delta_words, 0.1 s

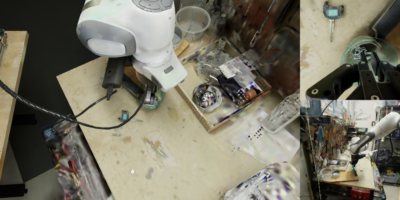R 11 626 330, 1 100 0, 13 0 99, 15. Camera 673, 1 89 45, 100 -1 0

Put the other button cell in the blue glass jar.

R left 2 up 2 near 1 tipaway 0 open 1
